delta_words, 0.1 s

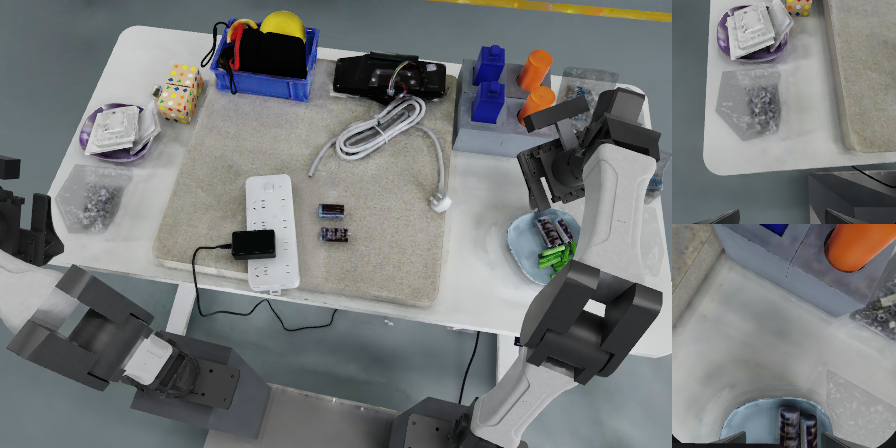R 374 770 404, -5 92 38, 94 -9 34, 65. L -456 700 290, 14 83 55, 97 -1 -23, 73. Camera 873, 0 91 42, 100 0 0

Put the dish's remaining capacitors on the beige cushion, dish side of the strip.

R right 16 down 29 near 10 tipnear 2 ccw 1 tipleft 2 open 1 L right 0 tipaway 0
